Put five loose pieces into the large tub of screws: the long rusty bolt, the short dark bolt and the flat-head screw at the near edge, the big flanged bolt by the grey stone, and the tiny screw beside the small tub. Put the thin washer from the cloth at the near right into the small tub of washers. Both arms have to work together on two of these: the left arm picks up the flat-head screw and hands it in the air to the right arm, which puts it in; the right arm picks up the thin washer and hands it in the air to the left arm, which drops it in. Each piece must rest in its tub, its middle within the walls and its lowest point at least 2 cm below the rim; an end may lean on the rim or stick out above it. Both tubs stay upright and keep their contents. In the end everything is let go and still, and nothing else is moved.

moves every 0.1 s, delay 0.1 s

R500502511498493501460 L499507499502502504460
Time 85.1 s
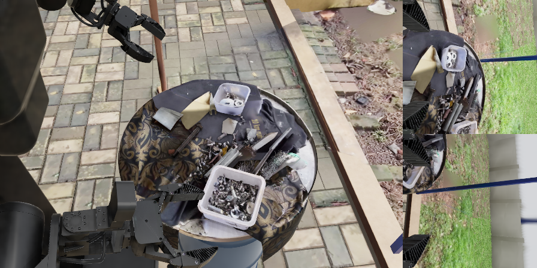C550 R512650323594524522522503403105e367627294 L476654456580557481478498402106e347613445

R499503522495485503460 L498514498504504508460
R500502524494483503460e523499458 L499515496505505509460e510494538
R501500524494483502460e527500459 L499515496505506509460e513493540
R501502525493482502461 L497517496505506510460
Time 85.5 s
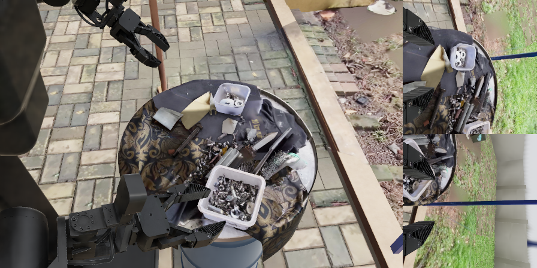C550 R511652332587530539541499409064e373628284 L475659456572567481474500404065e350613454

R501501525494482502472 L498516497505505509460
R500501525494482502485 L499515496505506509473
R500503525493483503495 L499515495505506509487
R499503525493483503500 L500514496505505509500
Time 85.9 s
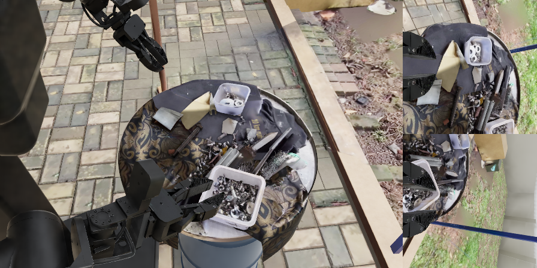C550 R511653342573538557563493423032e386628272 L474667455560578481466503406022e358613467

R499501525494482502500 L499515495504505510500e531501530
R498502524494482503500 L499513496504506509500e532499530
R497503524494483503500 L498514498505506509500
R496502524494483502500 L497514496505505509500
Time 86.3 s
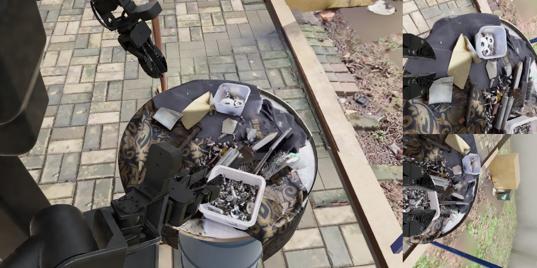C550 R509655353555547570581491442031e403628264 L472673454546587483458504409020e371614479

R495503524494482503500 L498514494505505509500
R494502523494482503500 L498514494505506509500e540495524
R494502523494483502500 L497515494505506509500e542483530
R493503523494483502500 L496515498505505510500
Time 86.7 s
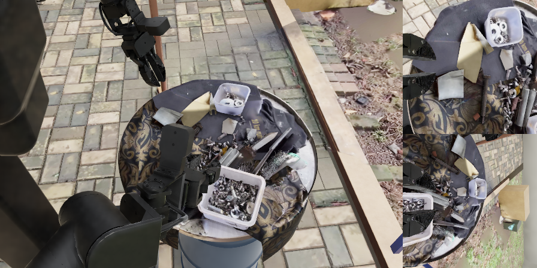C550 R506656363533555577594491466031e421627261 L470679451533594486451504413020e385615486

R493503522494482502500 L494516496505505510500
R493503522494482502500 L495515496505505510500e542487515
R492503522493483503500 L494515494505505510500e543486513
R492502521494484503500 L495513496505505509500
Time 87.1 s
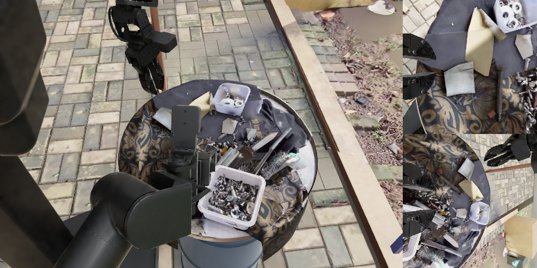C550 R501658372510562577600494492031e438625263 L468685449518598491444503417020e401610494

R495501518496487501500 L495511496504504508500
R496502514496490501500 L497509497503503506500e526494502
R497500509498494501500 L499505498502502503500e517488505
R499500507499495501500 L498504500502502503500
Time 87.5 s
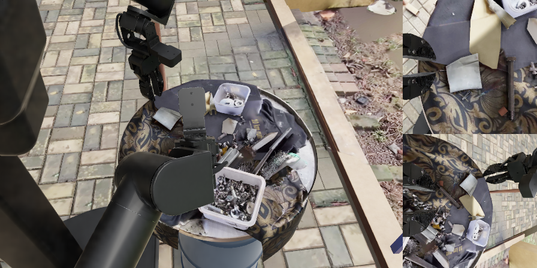C550 R498658379495567574599497510031e449624269 L466689447508600496440501420020e413608495

R498502507498494501500 L497504499502502503500
R498501508498495500500 L498504497501501503500e513496500
R498500506499496500500 L499504497501501503500e513492502
R498501505499496501500 L499503500502501502500
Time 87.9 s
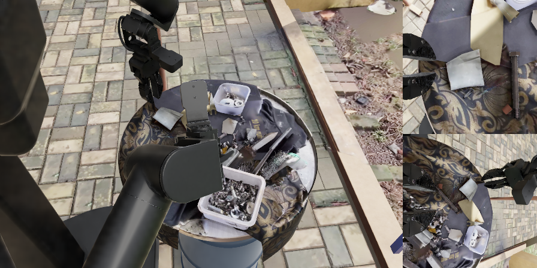C550 R497659382489569572599498517031e454623271 L465691446504600498438500421020e418607495

R498501505498496501500 L499503500501501502500
R498500505498496500500 L499503499501501502500
R499501505499496500500 L499503498501501502500e510494501
R500501503 L498502498e509489503
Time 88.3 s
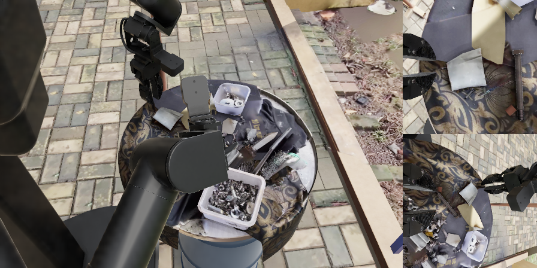C550 R496659383484570570597499523031e457623273 L464692446501600500437500422020e421606495

hold
hold
hold
hold
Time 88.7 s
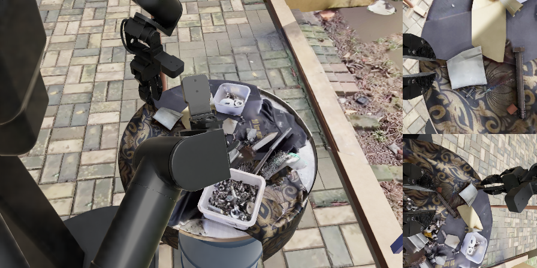C550 R496659384483570569597500524031e458622274 L464692446500600500437500422020e423604496

L501502499500499500500
L501504499500497500500
L500505499500495500500
L499506499500495501500e502494502
L498507499500496501500e503493502
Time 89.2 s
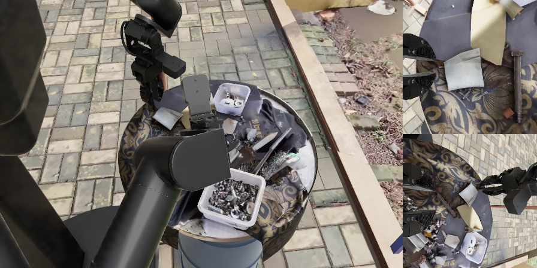C550 R496659384483570569597500524031e458622274 L464694445501600500441500420020e423604496

L500505501500496500500
L500504501500497500500
L499504501
L499505500
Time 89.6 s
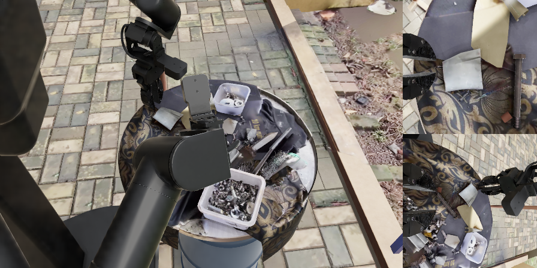C550 R496659384483570569597500524031e458622274 L465695445501600500444500417020e423603496

L499506500
L498507499
L498507499e504497501
L498506499e504496501
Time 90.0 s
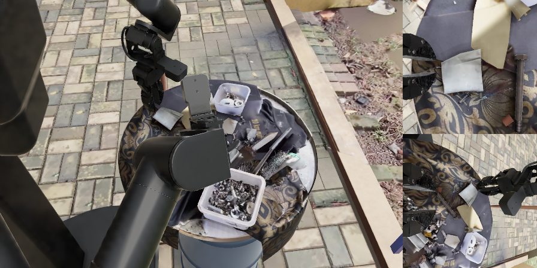C550 R496659384483570569597500524031e458622274 L464698445500600500445500417020e423603496

L500505502
L500505501
L500506500
L499506499
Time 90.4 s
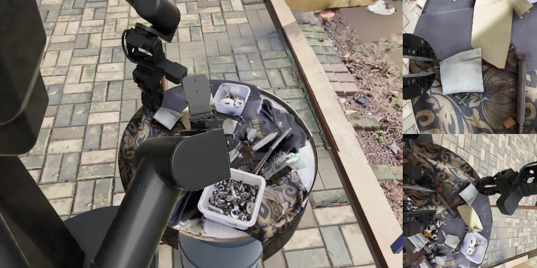C550 R496659384483570569597500524031e458622274 L465699446501600500444500417020e424603496

L498506499
L498506499
L498507499
L499507499
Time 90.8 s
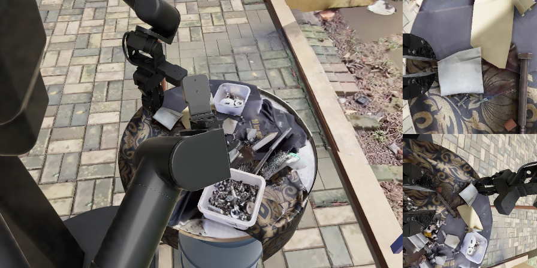C550 R496659384483570569597500524031e458622274 L465701445501600500444500417020e424603496

L498506499e504498500
L498504499e504496501
L500503502
L501503501
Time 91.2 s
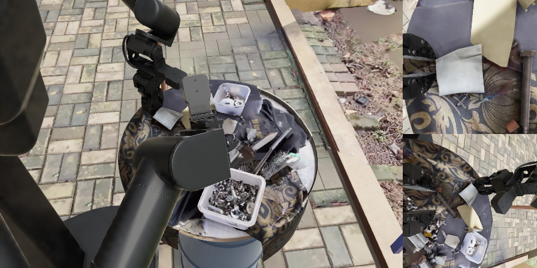C550 R496659384483570569597500524031e458622274 L464704445500600500444500417020e425603496

L500504500
L500504499
L499505499
L498505500
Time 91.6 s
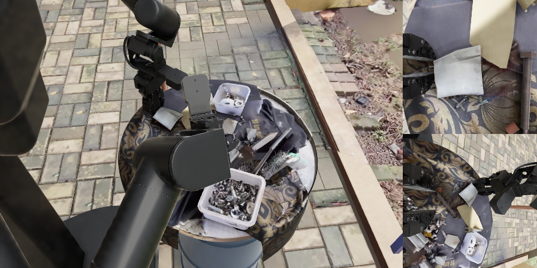C550 R496659384483570569597500524031e458622274 L465705445501600500444500417020e425604496

L498505499
L500500500
hold
hold
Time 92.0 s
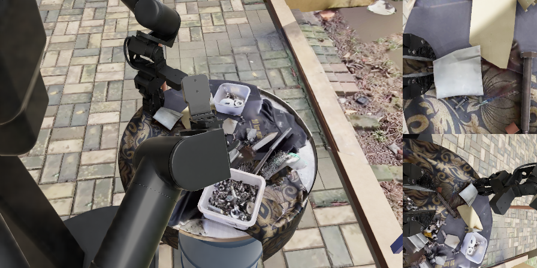C550 R496659384483570569597500524031e458622274 L465705445500600500444500417020e425604495

hold
L500501500500500500480
L500501500500500500480
L499500499500500500488
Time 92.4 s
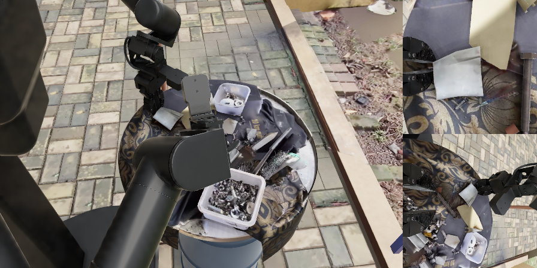C550 R496659384483570569597500524031e458622274 L465705446501600500444500417008e425604495

hold
hold
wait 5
R499501501 L498486501
R499503502 L497473502
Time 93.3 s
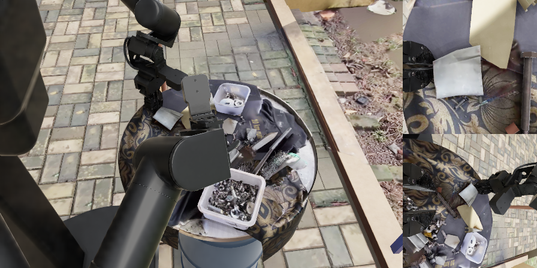C550 R496659384483570569597500524031e458623274 L464704445500600500445500417004e425603496

R499504503 L502465503
R499504503 L503463502
R499503503 L503464501
R499504503 L508474494496505496497
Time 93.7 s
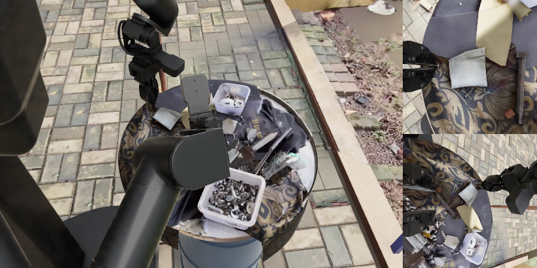C550 R496660385483570569597500524031e458623275 L462692445499600500445500417004e424597498

R499506504 L513483486492509493497
R499507505 L517489480490511492497
R499506505 L518493476489512492497
R498506505 L518495474489512492497
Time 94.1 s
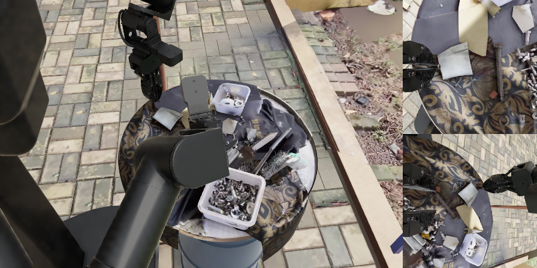C550 R496662387483570569597500524031e458624276 L468685438507599487434495425004e422592500

R498507506 L517495473489512492497
R498508506 L517496473489512492497
R498508506 L517496473489511492497
R498509507 L515498473489511493497
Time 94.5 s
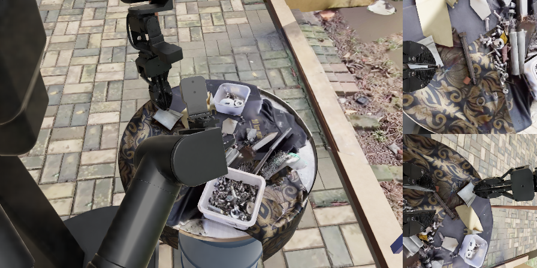C550 R495665389483570569597499524031e458625278 L476683427516594469421493439004e420591500

R498509507 L515498474489512493497
R498509507 L515498474489512493497
R498509507 L515499474490512493497
R497508507 L514500476490510494497
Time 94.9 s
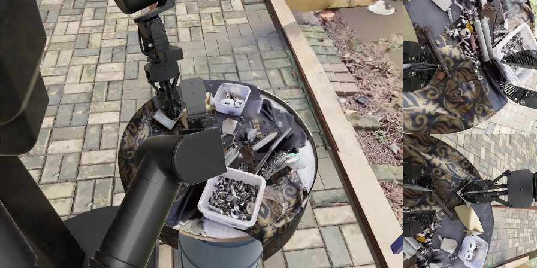C550 R494668392483570569597499524031e458627280 L483681415519585450410494456004e420593500

R498507506 L512500480491508495497
R499506504 L510500486494507496497
R499504502 L506500492497504498497
R499503502 L506500494497503498497
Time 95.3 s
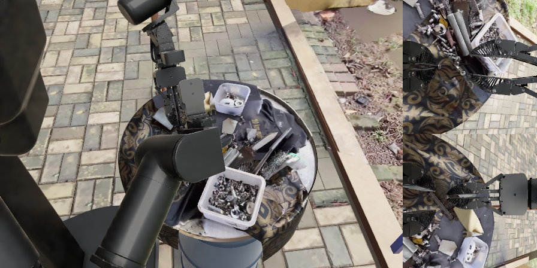C550 R494670394483570569597500524031e458628281 L488681407518577439405496468004e421597499

R499503502 L507499492496503497497
R499503502 L506500493497503498497
R500503502 L504501494498503499497
R500502502 L505500495498502498497
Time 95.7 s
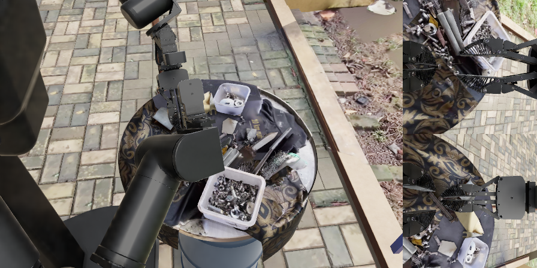C550 R494671395483570569597500524031e457628282 L490680404517574435404498473004e422599498

R500502501 L505499496498502498497
R500502501 L504500497498502499497
R500502501 L504500497498501499497e499508497
R499502501 L504500497498501499497e498508497
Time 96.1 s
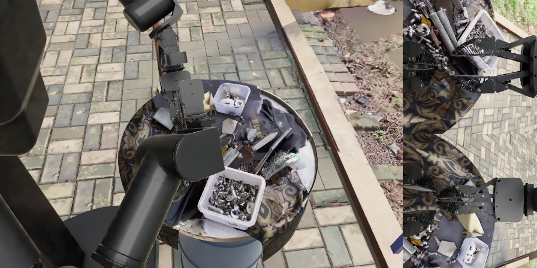C550 R494672395483570569597500524031e457629282 L491680402517572432403500476004e422600497

R499502501 L503500498
L503500500
L502499500
L502499501
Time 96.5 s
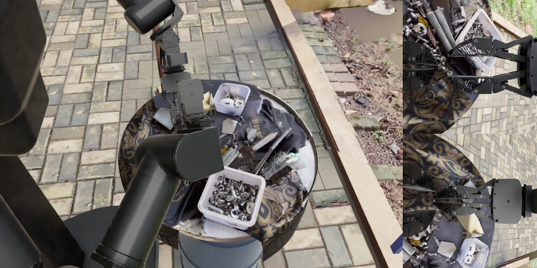C550 R493672396483570569597500524031e457629283 L492680401516570431403500477004e422602497

L502499501
L502499501
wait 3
R500503503
R499506505
R498506506
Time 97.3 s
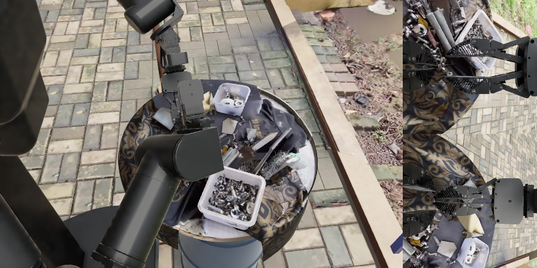C550 R493673396483570569597499524031e457629283 L492680401517570431403500476004e422602497

R498505505
R499505505
R499505505
R498505505
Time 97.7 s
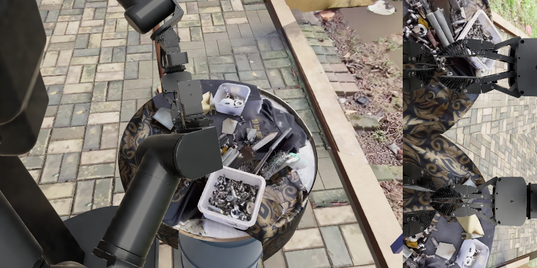C550 R493675398483570569597500524031e457630285 L492680401517570431403500476004e422602497

R499503503500500500470
R499501500500500501470
R500500500500500500480
R500500500500500500493
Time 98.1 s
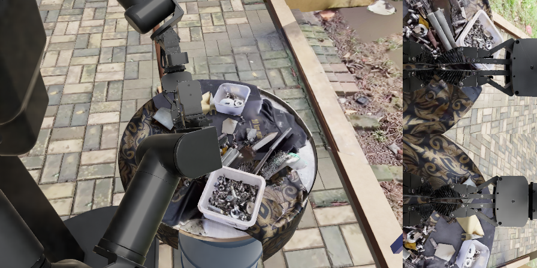C550 R493676399483570569597500524008e457631286 L492680401516570431403500476004e422602497

R500499500500500500493
R500499500500500500493
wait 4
L500500500500501500519
L500500500500501500519
L500501500500500500515
L499501499500500500506
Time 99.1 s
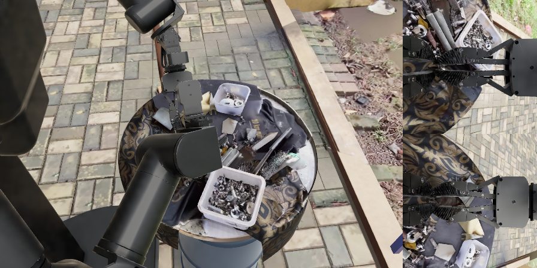C550 R493676399483570569597500524008e457631286 L492680401516570431403500477018e422602497

hold
L498501500
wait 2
R500497497 L498496504495496505500
R501494493499500500493 L497491508490492510500
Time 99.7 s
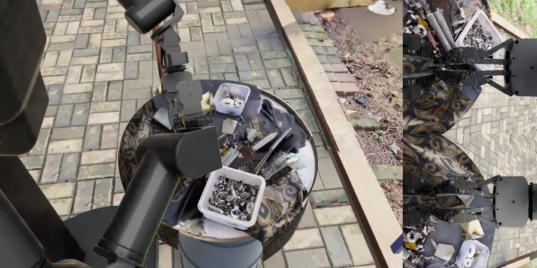C550 R492676399483570569597500524008e457630286 L492680401516569430403498476021e421602497

R505493489 L496490514488490511500
R506492488499499500493 L493491517488489511500
R509493485498498499493 L493496514489489511500
R512494483 L495499509489490511500
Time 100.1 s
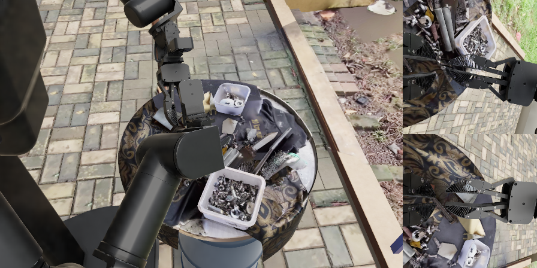C550 R493673395482571568597500525008e458629283 L489675404516558420409477465021e417597499

R514499482498499499493 L493500507488490511500
R515504481497498499493 L491501509488490511500
R517505482497498499493 L487503509488490512500
R517506482 L486502509489490512500
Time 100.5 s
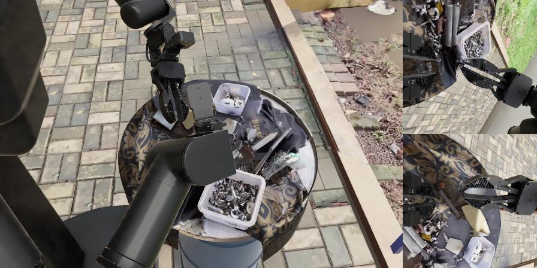C550 R498672389481573565596500528008e460625280 L486674406520545413420456459021e414595500

R517507481498499499493 L485502509489490512500
R518507481498499499493 L486502509488490512500
R518507481498499499493 L485503509488491512500
R517507481497499500493 L485502509488491512500
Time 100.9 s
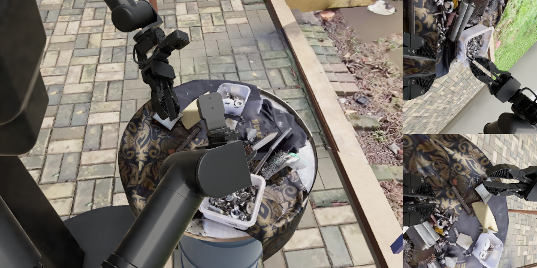C550 R504675382480575563595499531008e461623279 L480673409526531409435436459021e411593501

R517507481497499500493 L486502509488490512500
R517506482498498499493 L486502509489490512500
R517507481 L485502509489490512500
R517507481498499499493 L485502509488490512500
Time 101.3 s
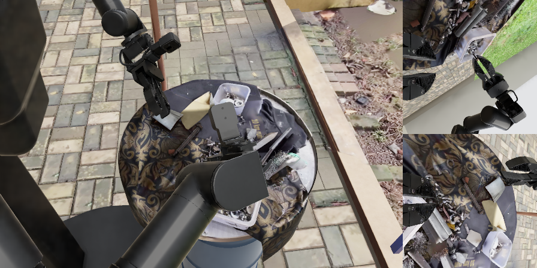C550 R510677376479576561594500534008e463621278 L475672412535519408453419465021e409592501

R517507481497499499493 L485503508488491512500
R517506482497499499493 L486502508488491512500
R515510483497498499493 L486501508488490512500
R514514485497498499493 L485501508488490512500
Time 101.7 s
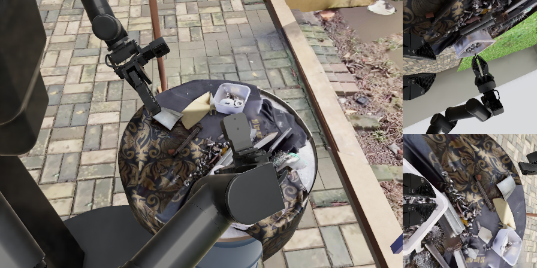C550 R517679369478579558593499536008e464619278 L470671415546509411472407476021e407592501

R509517492 L486501506489491511500
R505517497498499500493 L488501505491493510500
R502515499 L490500504492494508500
R500512500499499500493 L492500503494495506500
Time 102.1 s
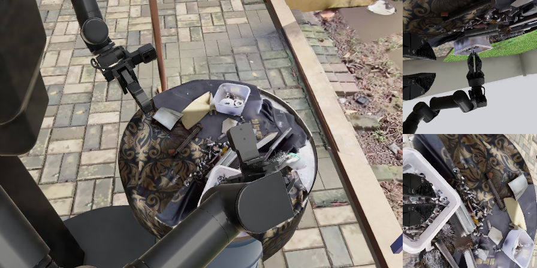C550 R520685366478580555592500538008e466620280 L465671417556503417488401489021e405592501

R500510501 L494501503495496505500
R499509502 L495500502496497504500
R499508501499499500493 L496501502497498503500
R499507500 L496500502497498503500
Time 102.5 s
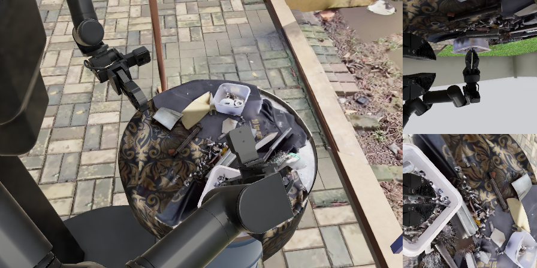C550 R520689367477581554592500539008e466621282 L463671418560501420495400496021e404593501

R500506500 L497501502497498503500
R500506500 L496501502497498503500
R500504500 L498501501
R500504500500500500515
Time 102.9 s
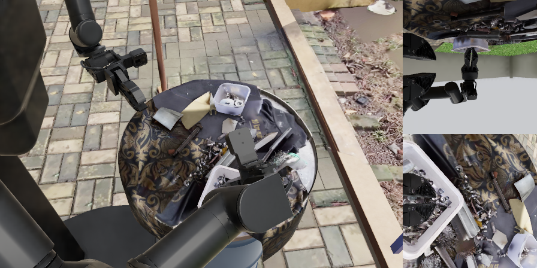C550 R520691367477581553592500540008e466621283 L462671419562499422499400500021e404593501

R500504499500500500515
R500503499499500500512
R500502499499500500505
hold
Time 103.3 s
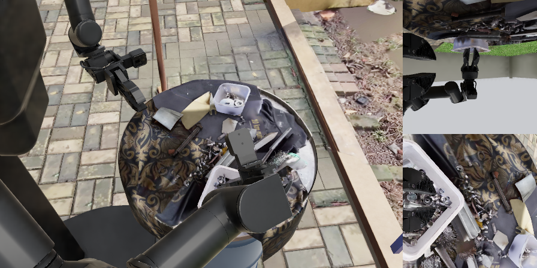C550 R520692367477581553592500540021e466621283 L462671419562499422499400500021e404593501

hold
hold
R501488494496498497500
R501474489492495495500
R489475499489492493515
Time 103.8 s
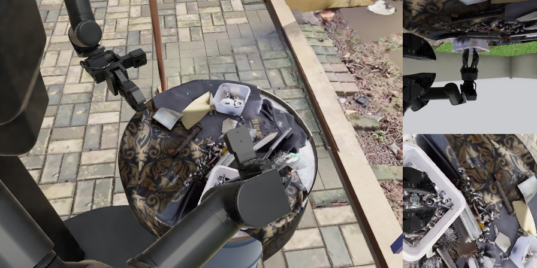C550 R519691366477583550591501541022e467621283 L462671419562499422499400500021e404593501

R476486509487491492515
R465495517489491493511
R466499519490492494505
R465502519491493495500
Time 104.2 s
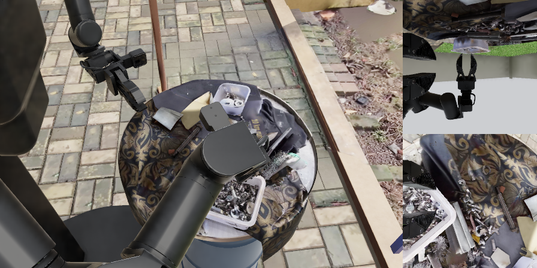C550 R511684368483594531586499551036e469618282 L462671419562499422499400500021e404593501

R478501513495495497500
R477501512495495498500
R474501513492495496500
R464501520491493495500
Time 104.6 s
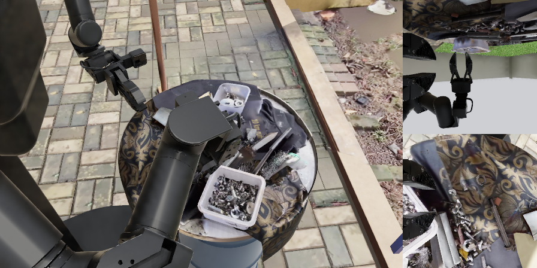C550 R501685373486597519583500556037e471619287 L462671419562499422499400500021e404593501

R478501513495495497500
R477501513495495498500
R474502513492495495500e516491527
R464502519491492495500e520487537
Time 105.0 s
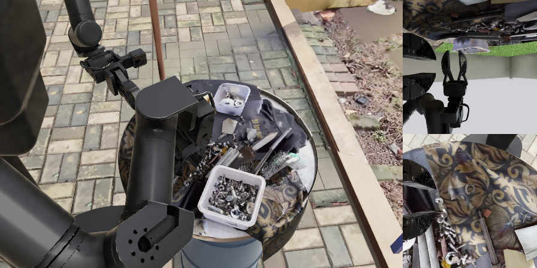C550 R490686379491599509579502561037e474619295 L462671419562499422499400500021e404593501

R480501510494495497500
R482507509494495497500
R480512510492496495500
R479511510494495497500e507493532
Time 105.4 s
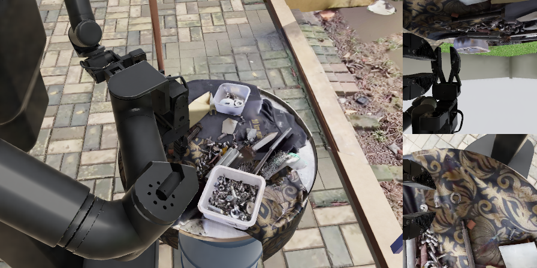C550 R481687384497600498574504567037e479616307 L462671419562499422499400500021e404593501

R491515504497498499500e503497515
R501517500
R498518499
R497515499
